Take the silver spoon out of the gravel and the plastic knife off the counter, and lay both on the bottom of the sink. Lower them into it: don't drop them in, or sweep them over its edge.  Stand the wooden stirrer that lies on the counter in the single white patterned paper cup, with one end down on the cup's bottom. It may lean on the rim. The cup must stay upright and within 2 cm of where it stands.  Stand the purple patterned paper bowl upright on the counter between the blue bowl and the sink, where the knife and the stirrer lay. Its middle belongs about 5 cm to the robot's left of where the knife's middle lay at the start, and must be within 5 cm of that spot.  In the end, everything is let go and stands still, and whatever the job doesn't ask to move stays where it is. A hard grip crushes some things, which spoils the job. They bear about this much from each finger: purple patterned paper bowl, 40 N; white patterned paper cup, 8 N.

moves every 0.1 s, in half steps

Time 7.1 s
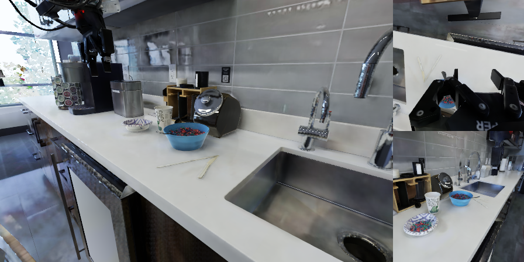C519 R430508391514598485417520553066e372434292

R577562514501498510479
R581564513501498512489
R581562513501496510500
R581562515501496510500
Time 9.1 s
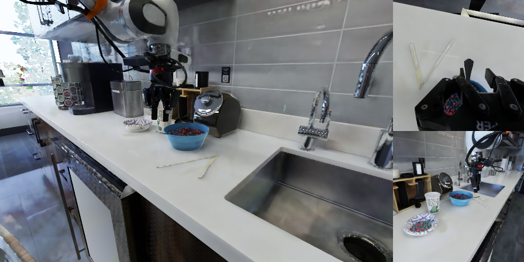C519 R469543395493598483415503552045e400433323

R525508515504498504500
R525508515504498504500
R521504515
R515502513
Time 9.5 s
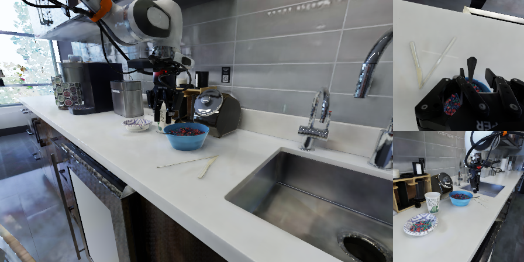C519 R472545396492598483415502552045e402434325

R513498513506500502500
R511496511506500502500
R511496511506500502500
R511496511
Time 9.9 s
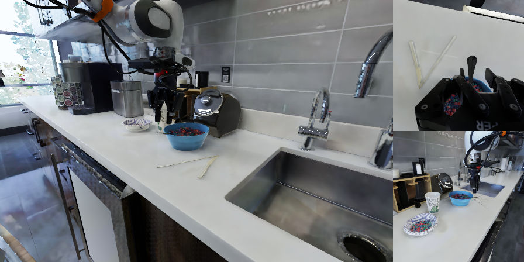C519 R472545396491598484415501552045e403434325

R509496510
R506498506
R502500504
hold
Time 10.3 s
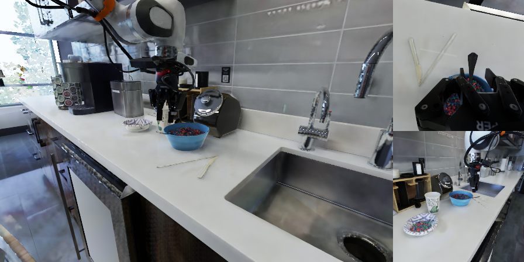C519 R473545397491598485415500552045e403434326

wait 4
R494514496
R489530491500498500500
R487544489
R485548487
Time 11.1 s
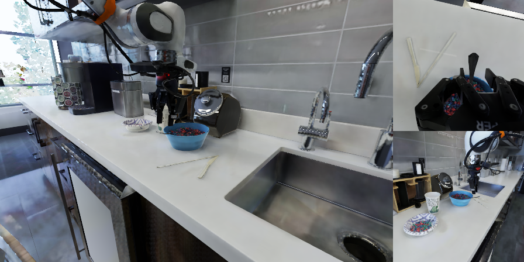C519 R473548397491598485414500552045e404434327

R487544487
R489532487
R489526489
R491522488
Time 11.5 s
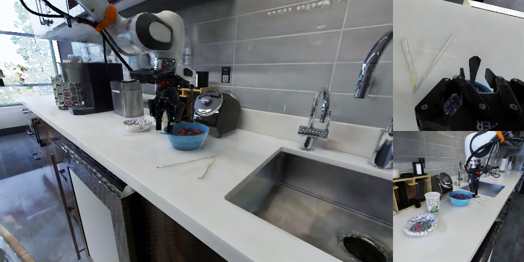C519 R472553396490598485414499552045e405435328

R491522488
R491522488
R491524488
R493520490
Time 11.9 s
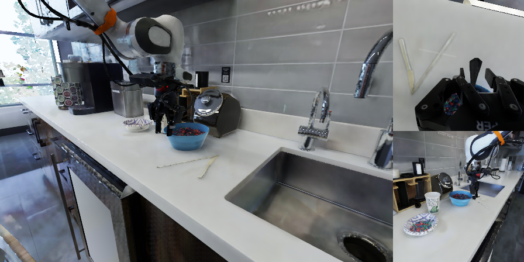C519 R471556396490598485414499552045e405435328

R493514490
R495508490
R495504490
R495502490
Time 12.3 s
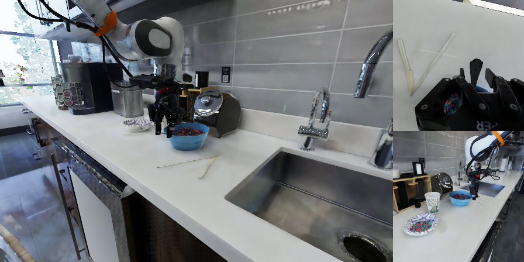C519 R471557396490598485414499552045e406435329

R496502492500498498460
R496502492500498498460
R496500492500498498460
R496498494500500498468
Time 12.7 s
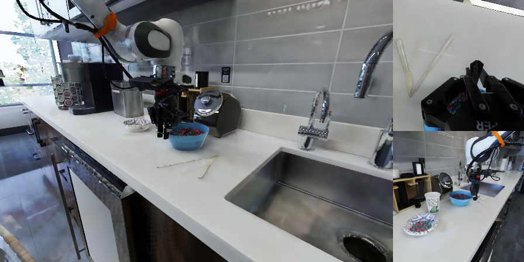C519 R471558395490598485414499551023e406435328

R498494494500500498477
R498494496500500498482
R500494496500500498482
R500494498500500498482
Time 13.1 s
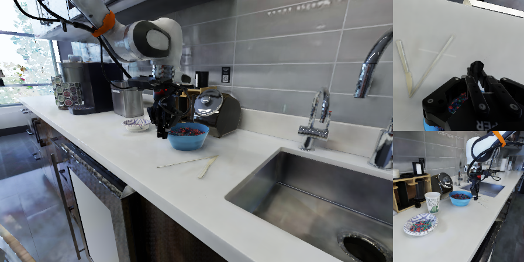C519 R471558395491598486414499551018e405435328

hold
hold
hold
hold
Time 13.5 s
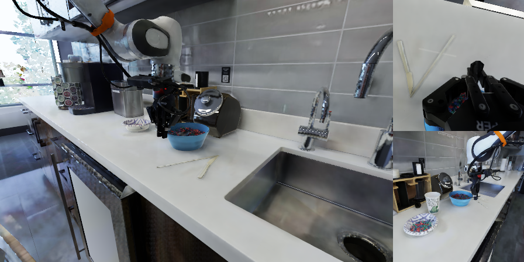C519 R470557395491599486414500551018e405434327

hold
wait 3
R500480498502500500490
R498460496504500498490
R499434490510500495490
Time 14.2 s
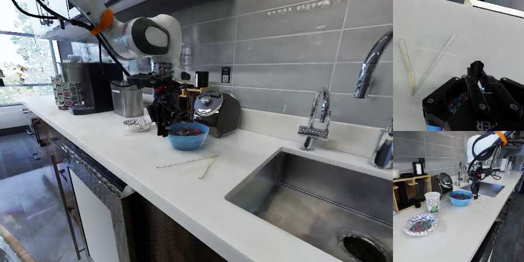C519 R471555395493599487414500551018e403434326

R499414482514500493490
R514416465514502493490
R529426452512502495490
R549456443508502498490
